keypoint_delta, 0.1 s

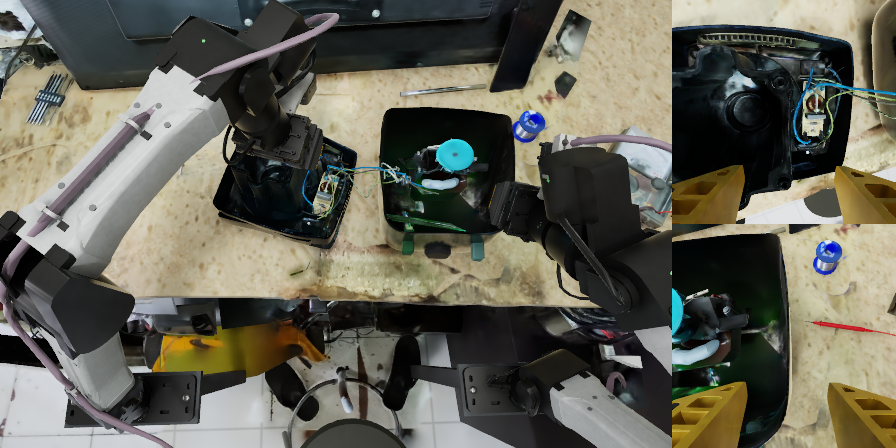R 273 533 210, 9 78 63, 98 2 -17, 49. L -64 554 293, 17 98 14, 94 -12 -31, 54. Camera 735, 1 95 31, 100 -1 0

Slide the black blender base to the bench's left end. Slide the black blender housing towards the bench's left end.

R503524518504503497496502498 L505525503496500501504499497
